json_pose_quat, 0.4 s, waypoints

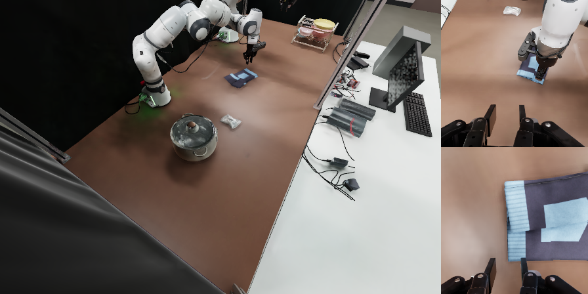R 370 147 75, 0 0 -100, -39 -92 0, 34. L 481 388 382, 1 -64 -77, -100 -2 0, 34. Camera 872 -1143 881, -28 47 -83, 86 52 0
{"right": {"position": [0.370, 0.147, 0.075], "rotation": [0.001, 0.980, -0.200, 0.001], "gripper": 0.034}, "left": {"position": [0.481, 0.388, 0.382], "rotation": [0.240, 0.671, -0.658, 0.242], "gripper": 0.034}}

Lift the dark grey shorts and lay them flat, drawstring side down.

{"right": {"position": [0.368, 0.146, 0.017]}, "left": {"rotation": [0.241, 0.672, -0.657, 0.242]}}
